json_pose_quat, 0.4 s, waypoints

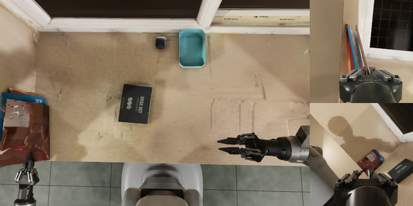R 241 -183 270, 4 100 0, 74 -2 -67, 25. L 174 547 90, 100 0 -3, 0 -99 10, 11. Camera 293 4 905, 12 4 -99, 2 -100 -4
{"right": {"position": [0.241, -0.183, 0.270], "rotation": [0.642, -0.650, -0.276, -0.300], "gripper": 0.025}, "left": {"position": [0.174, 0.547, 0.090], "rotation": [0.037, 0.717, 0.038, 0.695], "gripper": 0.011}}

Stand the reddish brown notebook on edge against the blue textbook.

{"right": {"gripper": 0.026}, "left": {"position": [0.116, 0.545, 0.094], "rotation": [0.038, 0.718, 0.035, 0.694]}}
